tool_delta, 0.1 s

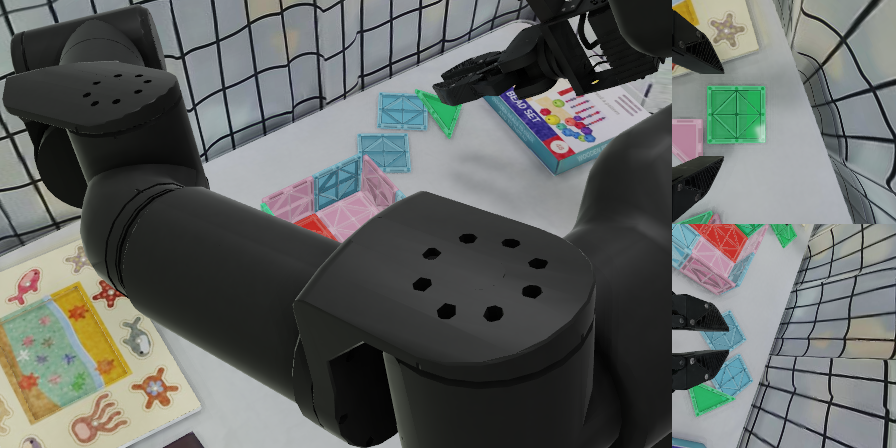R 147 713 824, -65 64 40, 52 -1 85, 21. L -221 826 679, -4 98 17, 97 0 24, 87. Camera 872, 0 77 64, 100 0 0

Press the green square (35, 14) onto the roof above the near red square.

R500500500500500500501 L499499507500500500501
